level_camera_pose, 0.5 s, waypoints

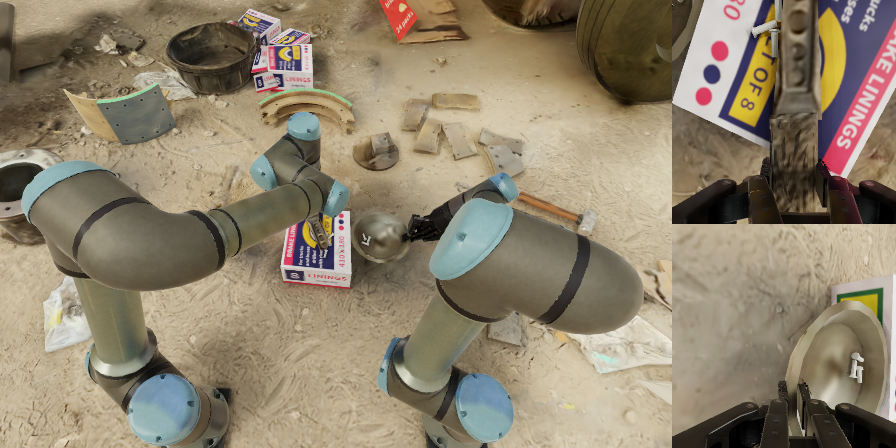R 235 904 564, -62 79 1, -79 -62 4, 12. L -63 866 662, -2 100 6, -93 1 -36, 38. Camera 991, 2 83 56, 100 -3 0
R559726391438579501421438504012 L484716415498600506407501464038

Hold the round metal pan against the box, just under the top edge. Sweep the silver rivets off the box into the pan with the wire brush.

R559726391438579501421438504000 L492717418498600506407500464000
